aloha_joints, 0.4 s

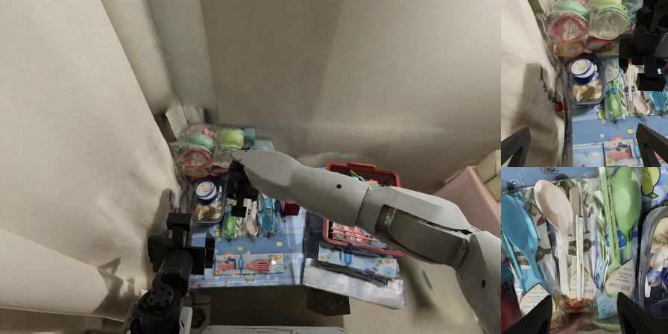R joints -50 -12 80 69 44 24 75, 551 99 127, 1 1 -100, 13 99 1, 52. L joints -40 5 -3 -143 -3 49 -4, 353 218 329, 81 5 -58, -2 -99 -12, 88. Torso joints -574. Base. Camera 158 60 889, 56 2 -83, 1 -100 -2
[-0.693, 0.082, -0.054, -2.500, -0.060, 0.861, -0.069, 0.98, -0.872, -0.208, 1.403, 1.204, 0.767, 0.414, 1.304, 0.58, -0.574, 0.000, 0.000, 0.000]

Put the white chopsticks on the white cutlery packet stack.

[-0.693, 0.082, -0.054, -2.500, -0.060, 0.861, -0.069, 0.98, -0.874, -0.239, 1.397, 1.294, 0.744, 0.384, 1.351, 0.77, -0.574, 0.000, 0.000, 0.000]
